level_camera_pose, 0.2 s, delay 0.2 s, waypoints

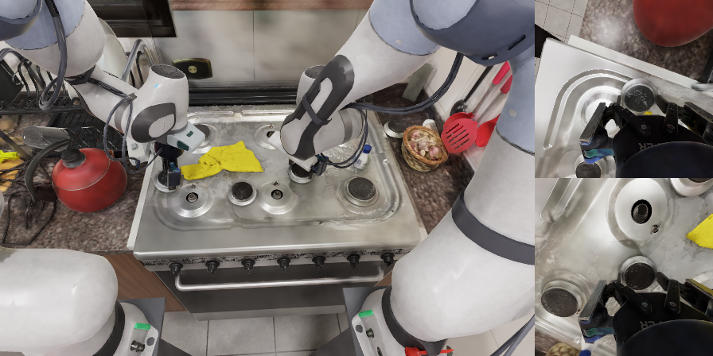R 124 704 552, 0 100 0, -75 0 67, 77. L -272 700 509, -21 97 -11, -40 2 92, 78. Camera 719, 2 80 59, 100 -3 0
R531676388500600500425500567077 L432675377479597489460502592078

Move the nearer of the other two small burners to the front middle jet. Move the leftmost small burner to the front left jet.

R531675388500600500425500566023 L432675377479597489461502592023
